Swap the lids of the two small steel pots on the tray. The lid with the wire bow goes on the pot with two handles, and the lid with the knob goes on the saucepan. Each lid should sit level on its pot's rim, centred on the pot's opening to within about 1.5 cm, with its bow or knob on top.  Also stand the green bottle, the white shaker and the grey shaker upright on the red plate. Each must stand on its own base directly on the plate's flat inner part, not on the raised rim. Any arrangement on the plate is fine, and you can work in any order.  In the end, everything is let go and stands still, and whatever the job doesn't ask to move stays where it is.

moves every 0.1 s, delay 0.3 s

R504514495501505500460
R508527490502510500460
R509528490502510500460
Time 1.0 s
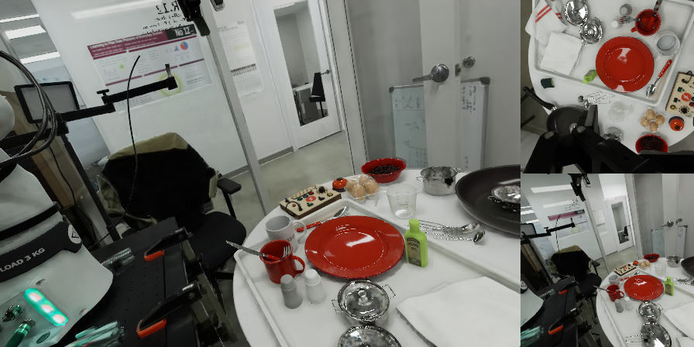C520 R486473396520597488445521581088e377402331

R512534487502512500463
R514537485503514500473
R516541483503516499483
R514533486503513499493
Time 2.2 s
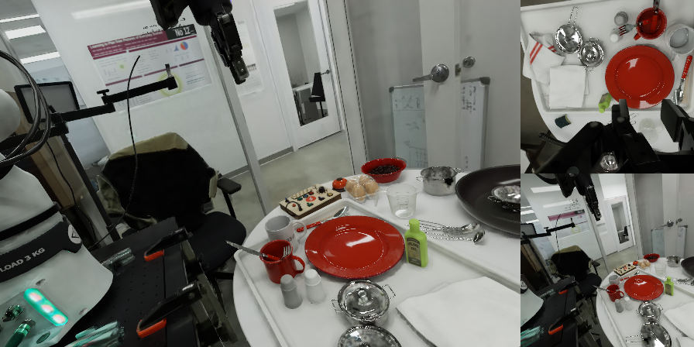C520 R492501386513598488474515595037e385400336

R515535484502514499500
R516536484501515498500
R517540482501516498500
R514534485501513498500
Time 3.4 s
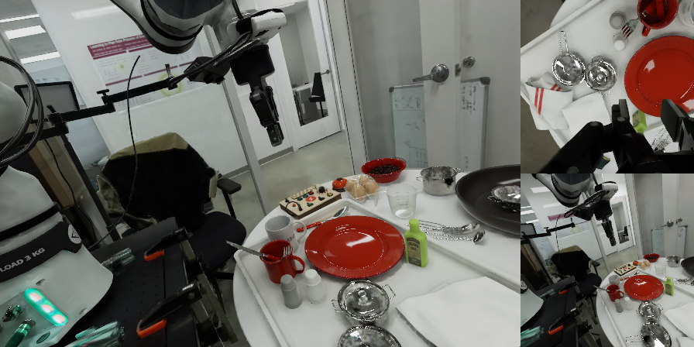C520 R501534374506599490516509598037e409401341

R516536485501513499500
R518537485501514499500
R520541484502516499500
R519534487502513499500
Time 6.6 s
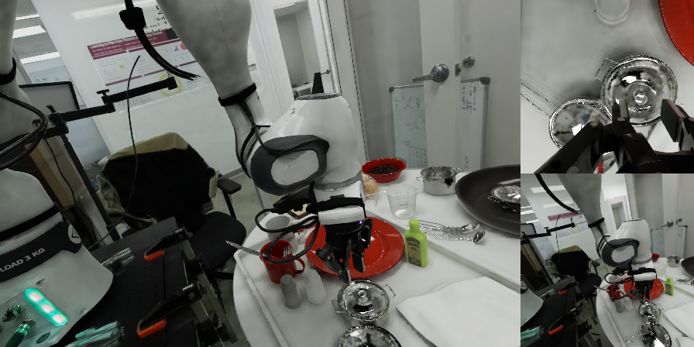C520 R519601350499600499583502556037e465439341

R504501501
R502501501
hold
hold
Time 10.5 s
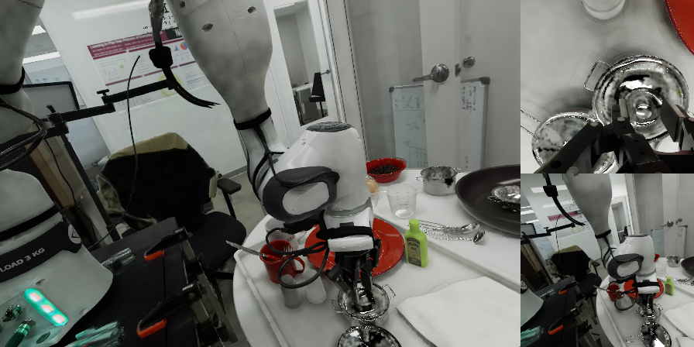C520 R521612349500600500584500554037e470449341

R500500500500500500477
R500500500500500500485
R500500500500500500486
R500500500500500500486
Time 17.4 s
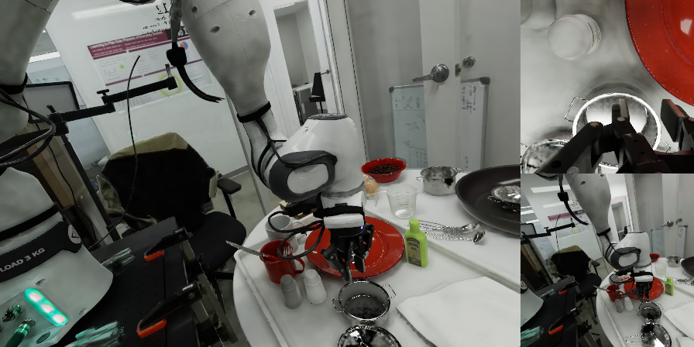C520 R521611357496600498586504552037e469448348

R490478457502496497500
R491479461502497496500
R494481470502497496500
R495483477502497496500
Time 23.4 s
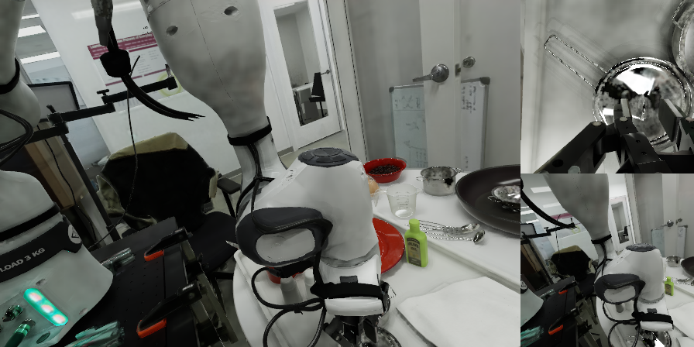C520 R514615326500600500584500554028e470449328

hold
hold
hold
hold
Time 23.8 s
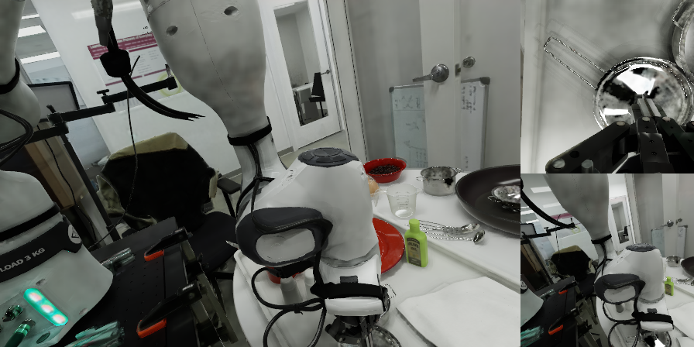C520 R514615326500600500584500554002e470449328

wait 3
R499490498
R498481495
R498471493
R497463491
R499466503
R500472515
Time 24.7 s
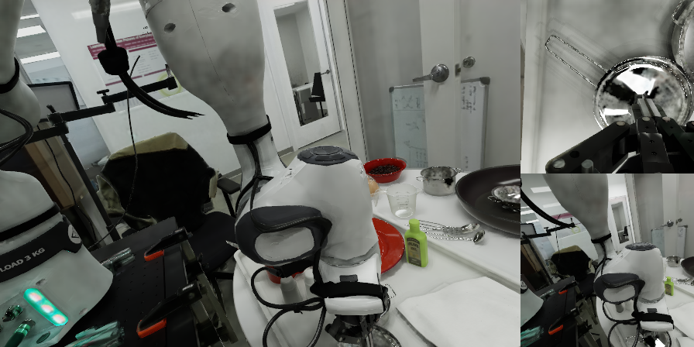C520 R514613325500600500584500555002e469447328

R502482530
R505489543501501503498
R504494541501502503498
R506499543501502503498
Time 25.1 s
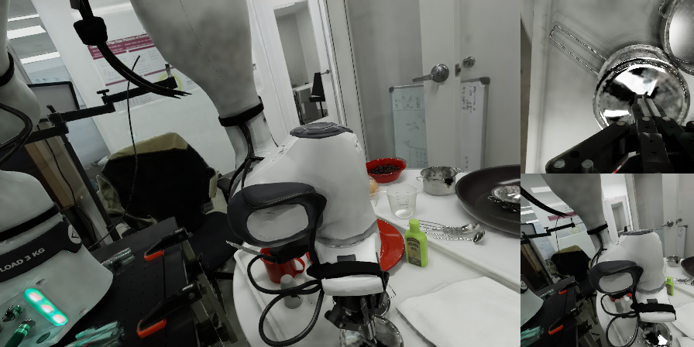C520 R516605326502600499583498555002e466442330

R509502540501502503498
R511503536501503503498
R512509532501503503498
R510513527500503503498
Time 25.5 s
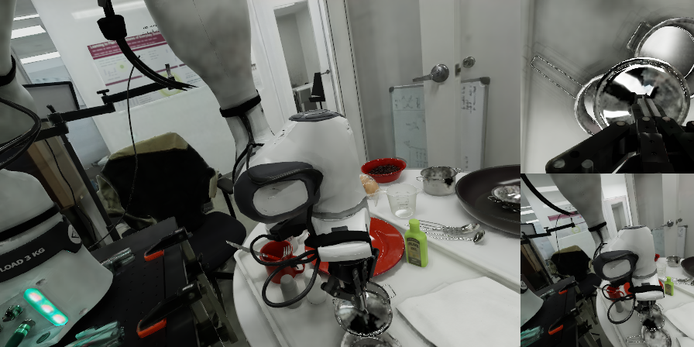C520 R517604339502600500583498556002e466441337

R509517522500503503498
R507516516500503503498
R506517509500503503498
R505516504500503502498
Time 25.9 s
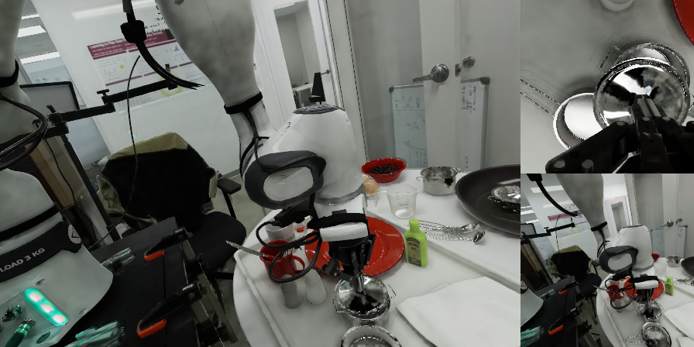C520 R520605348502600500583498556002e467442342

R504516501500503502498
R504516501500503502498
R504516501500503502498
R505516501500503502498
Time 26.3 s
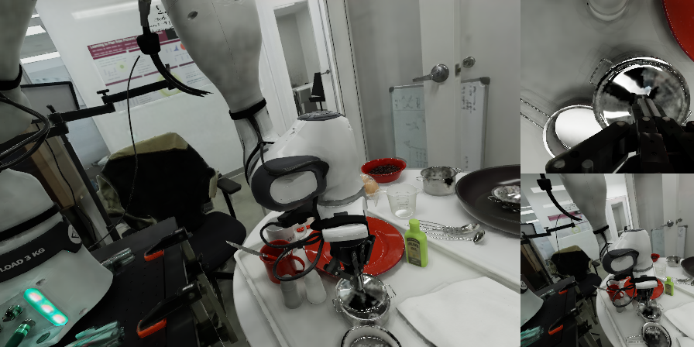C520 R520608350501600500583499556002e468445343

R505514501500503501498
R505511501500503501498
R505508501
R505506501
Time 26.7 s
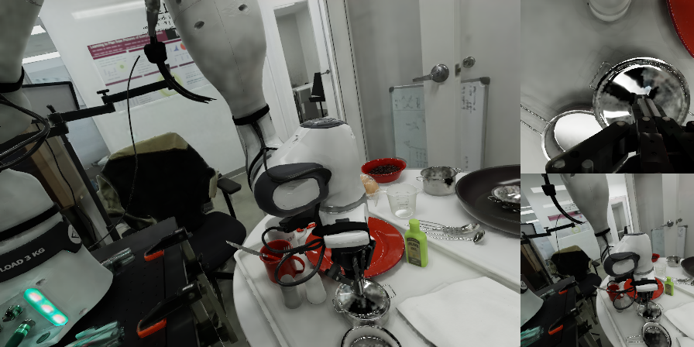C520 R520611350501600500583500556002e469447344

R505505501
R505505501
R504505501
R502504501
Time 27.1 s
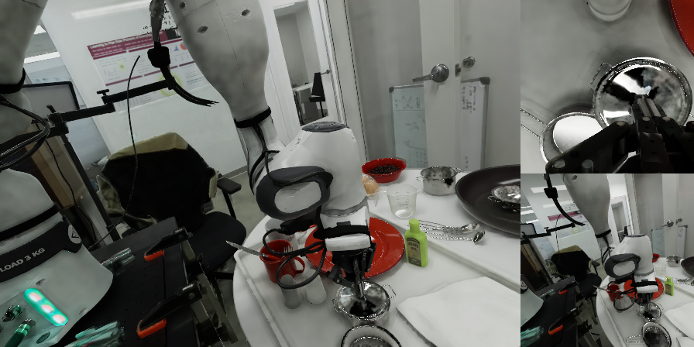C520 R520612350500600500583500556002e470449344

R500503501
hold
hold
hold
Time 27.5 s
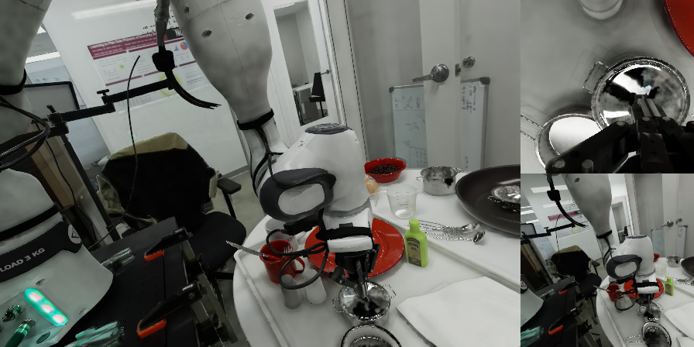C520 R521613350501600500584499554002e470450344

R498499500
R498499500
hold
hold
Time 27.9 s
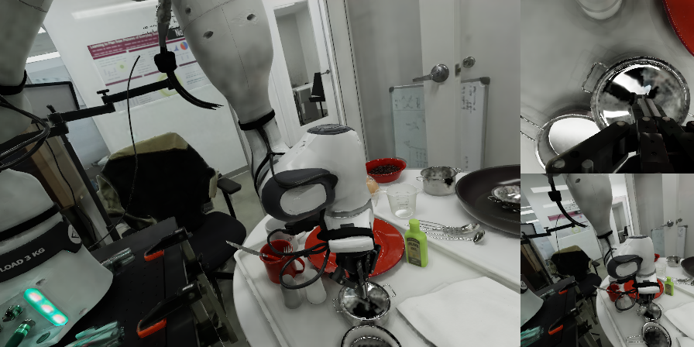C520 R522613350500600500584500554002e470450344

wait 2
R499498500500499500535
R499498500500500500535
R499496500501500500533
R499495500501500500523
R500485502501500500513
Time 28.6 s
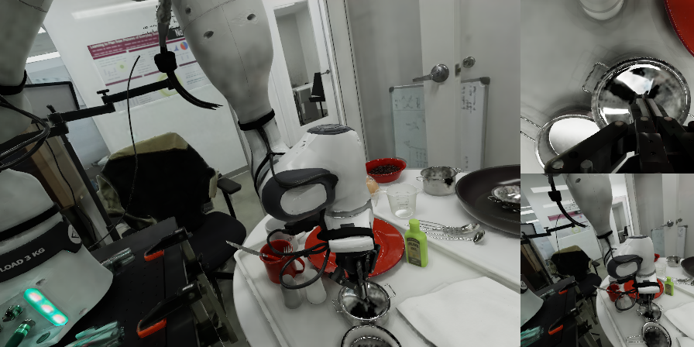C520 R521613350500600500584500554014e470450344

R500475504
R502474516
R503477528
R504485539
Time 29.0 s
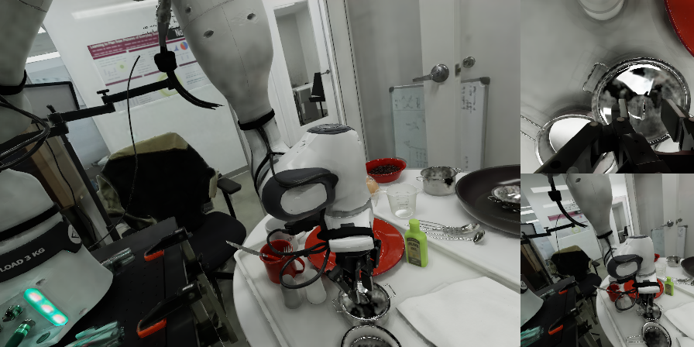C520 R522612350500600500584500554037e470449344

R504492547
R506498546
R509502546
R512506545
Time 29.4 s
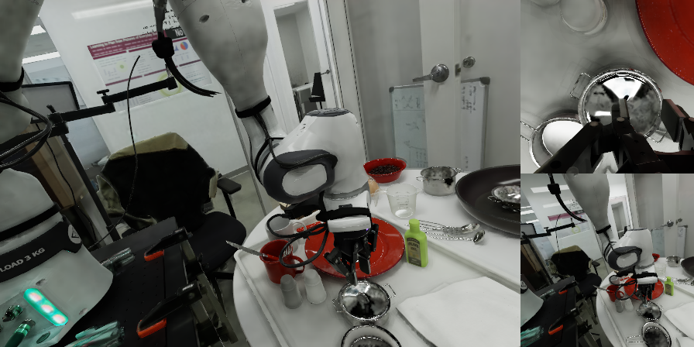C520 R523608357500600501584500555037e468446347

R514510545
R513511533
R513514534
R514516536
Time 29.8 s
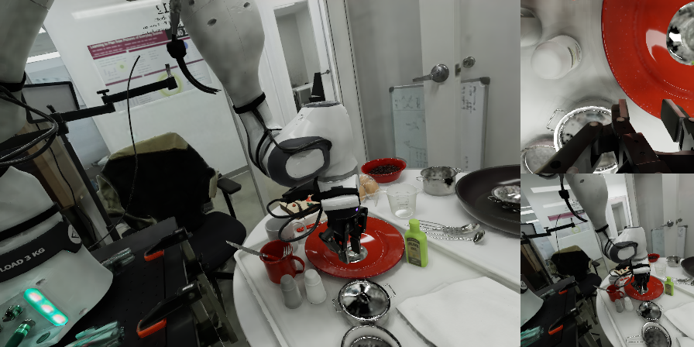C520 R524607372499600500583500556037e467447354

R515516538
R514519538
R513520534
R512520527
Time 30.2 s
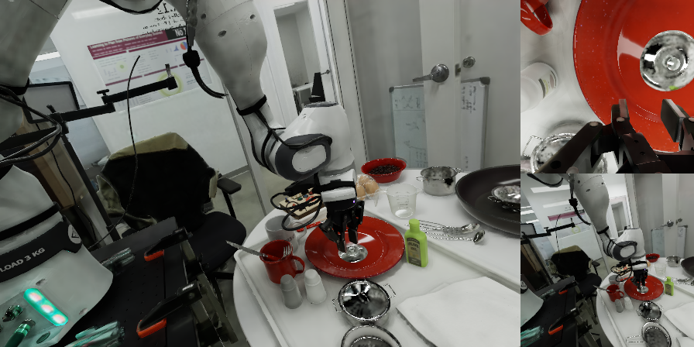C520 R526609384499600501583501555037e467451361

R511516517
R510517509
R509517503
R508517501
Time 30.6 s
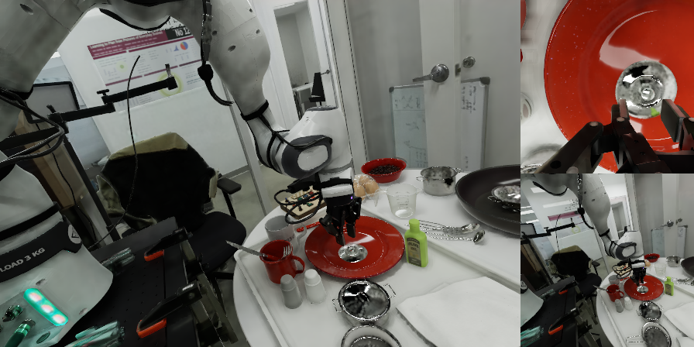C520 R528613393499600501583501555037e467456365

R507517501
R506516502
R506515503
R506514503
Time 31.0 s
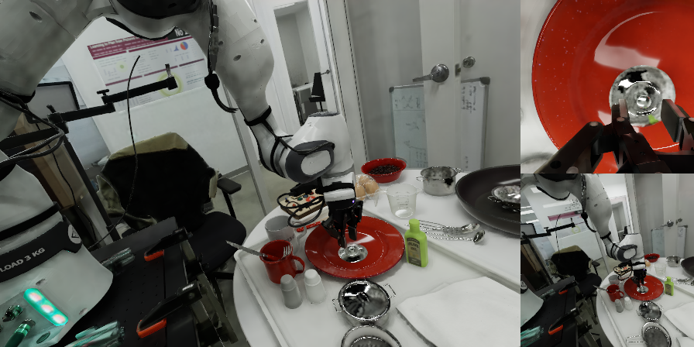C520 R528617393499600500583501555037e468460366

R506513503
R506510503
R506508503
R506506503
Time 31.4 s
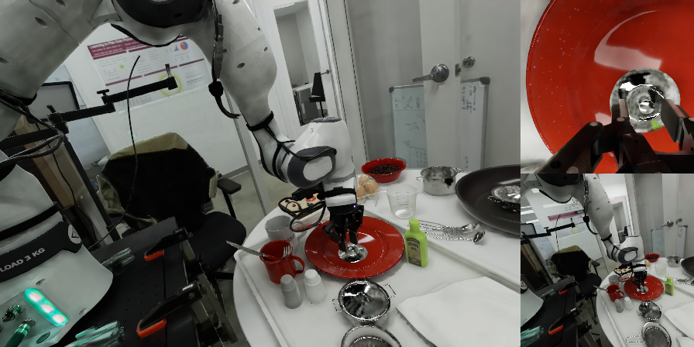C520 R528620393498600500583501555037e468463367

R506504503
R506504503
R505504503
R505504502
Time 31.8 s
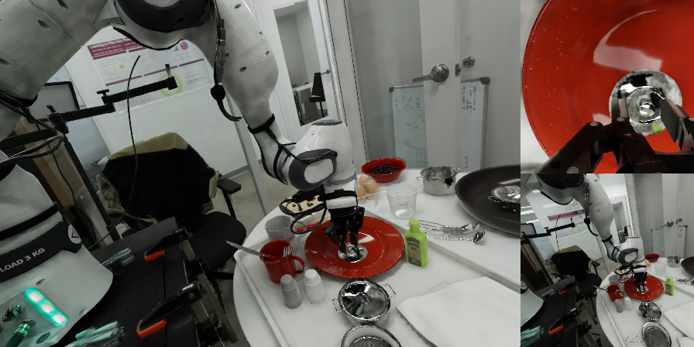C520 R529621394498600500583501555037e469464367

R503503501
R503502500
R502501500
hold
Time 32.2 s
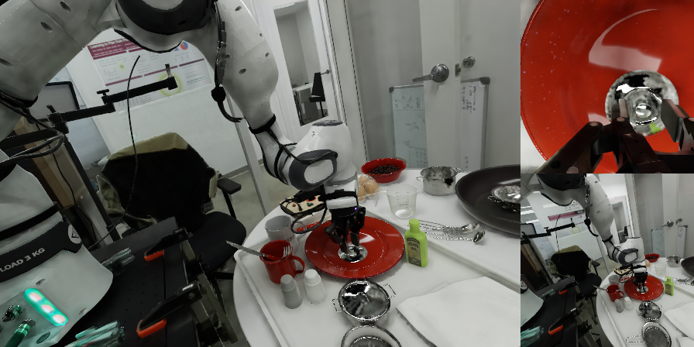C520 R529622394499600500585501553037e468465368

hold
hold
hold
hold
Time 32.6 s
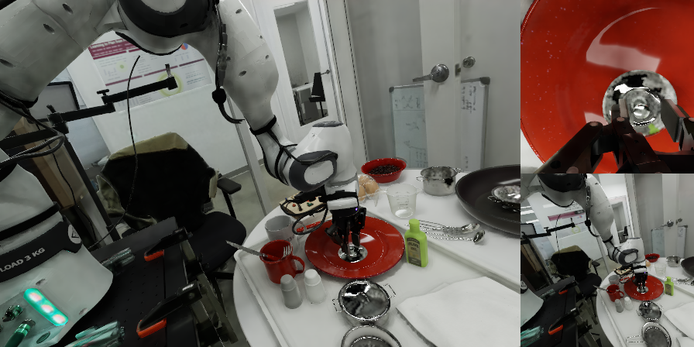C520 R530622394500600500584500554037e468465369

hold
R499500499500500500462
R499499499500500500462
R499499499500500500466
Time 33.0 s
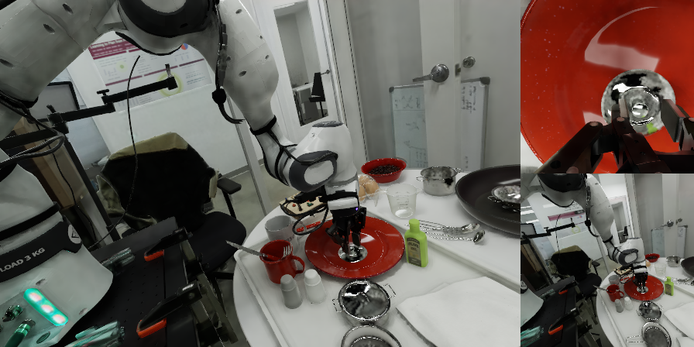C520 R530622394500600500584500554037e468465369

R499499499500500500476
R498500499500500500485
R498500499500500500485
R497501499500500501485
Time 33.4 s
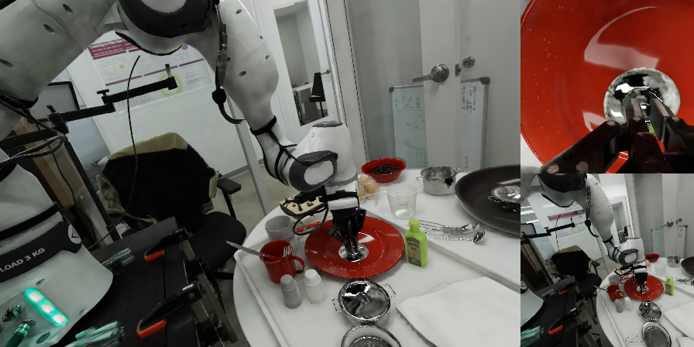C520 R531622394500600500584500554014e468465369

R497501499
R497501499
R497501499
R497501499
R497491499
R497482499
R496470495
R496460491
R495456479
R492458467
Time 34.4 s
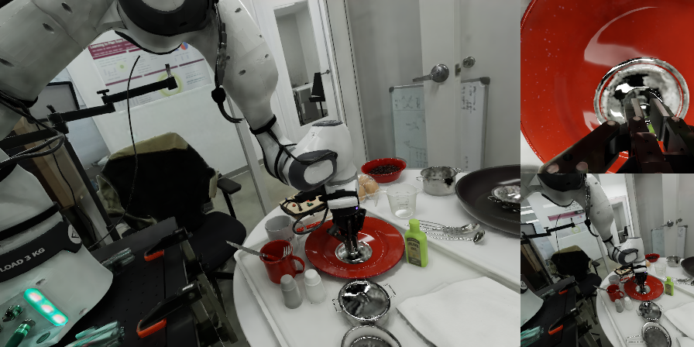C520 R530621394500600500584500554014e468463368

R491466467
R490472462
R489475460
R489477458
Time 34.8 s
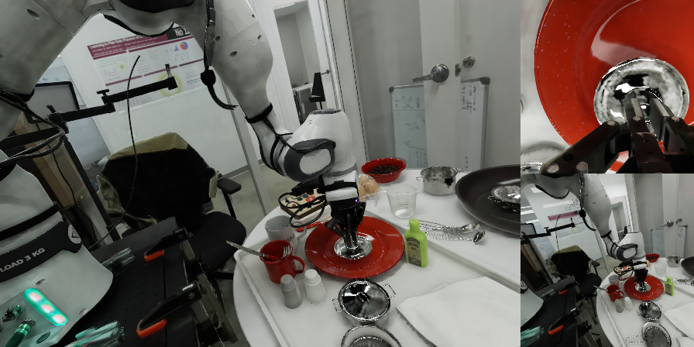C520 R529613389500600500584500554014e467457365

R492480470
R492480469
R492481467
R492481462
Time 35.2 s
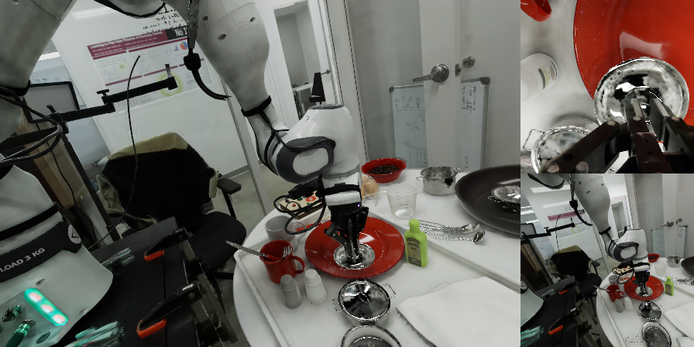C520 R526609375499600500584501554014e467450359

R494483471
R494483469
R494484467
R493484462
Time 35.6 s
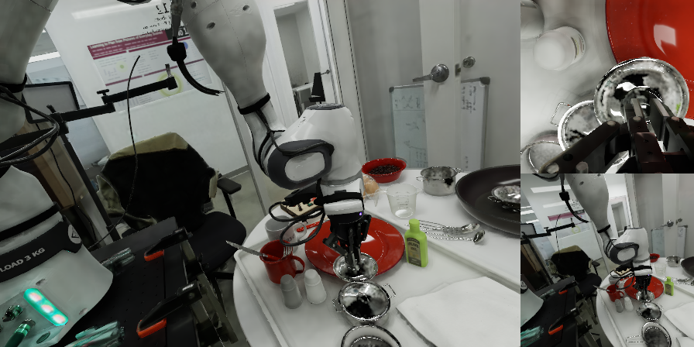C520 R524607365498600499584502554014e467447354

R495485472
R495486470
R495486469
R494487464
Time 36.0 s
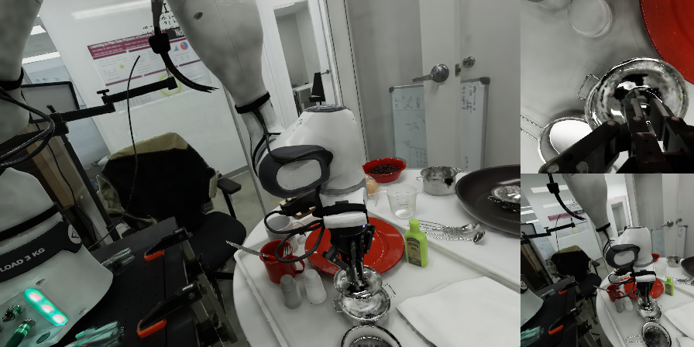C520 R521606354498600499584502554014e467444348

R497488473
R497489470
R497491469
R496492466
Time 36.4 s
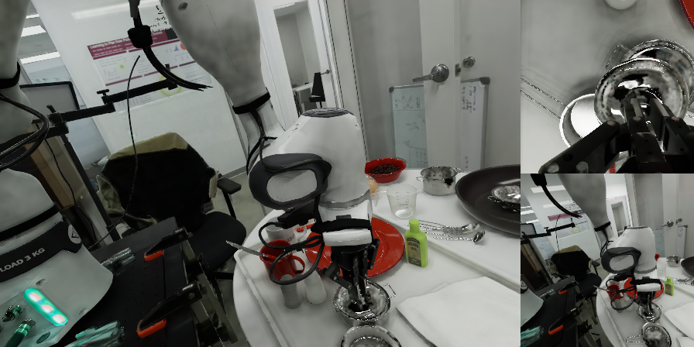C520 R518606341498600499585502553014e467442340

R496496464
R496498465
R499498476
R502505488
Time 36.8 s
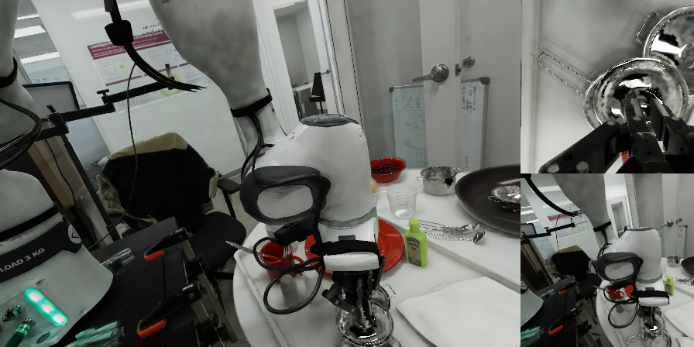C520 R516606331498600499585502553014e467442335

R505511498
R507515503
R509516506
R511515506
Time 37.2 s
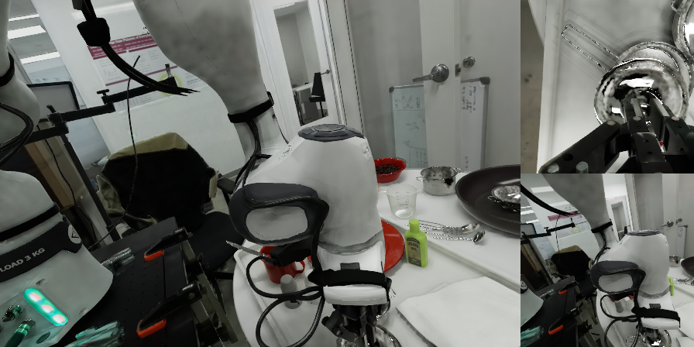C520 R513607322498600500585502553014e467443328

R513513506
R514511505
R514510506
R514510506
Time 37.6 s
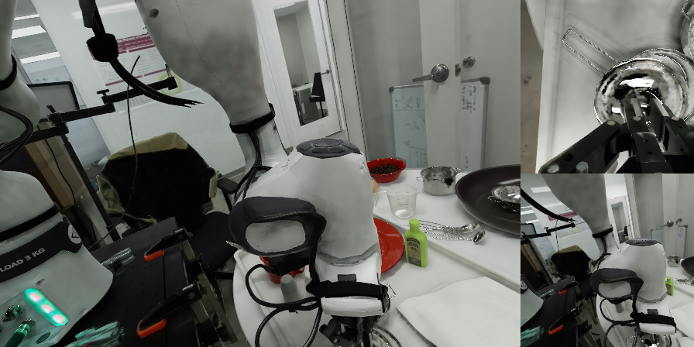C520 R512612323498600500585502553014e469446328

R514509506
R513506505
R513504504
R513501504
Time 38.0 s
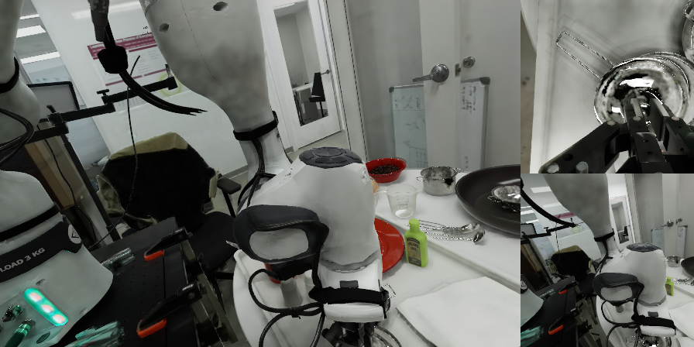C520 R512615324498600500584502554014e470449328

R513500504
R512500504
R512500504
R510500503
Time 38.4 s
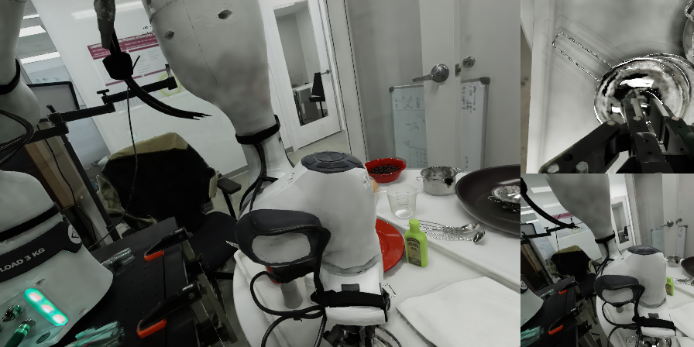C520 R512615324498600500584502554014e470450328

R506501502
R503501501
hold
hold
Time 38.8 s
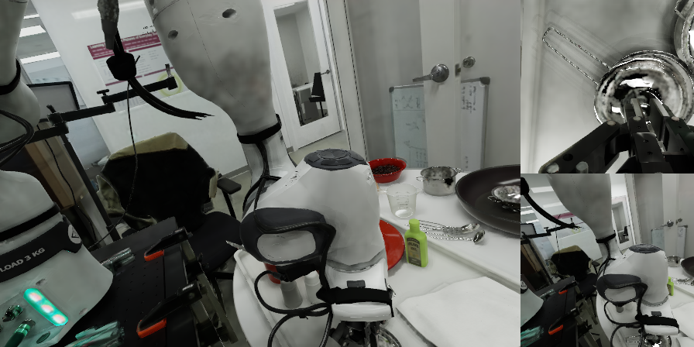C520 R515615325499600500583500555014e470450328

hold
hold
hold
R499499499500500500540
